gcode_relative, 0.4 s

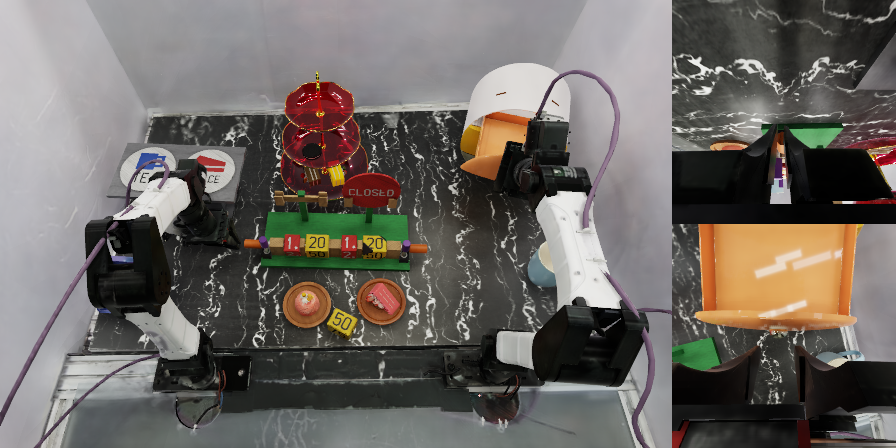R 327 -357 209, 67 -22 -71, -31 -95 1, 44. L 289 265 49, 2 -9 -100, 100 -3 2, 5. Camera -189 3 940, 51 1 -86, -1 -100 -2

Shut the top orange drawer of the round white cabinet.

T1 G91 G1 X-0.2 Y-0.6 Z-0.3 A0.2 B0.1 C0.1 S42.6
T2 G91 G1 X0.0 Y0.0 Z0.0 A0.0 B0.0 C0.0 S4.2
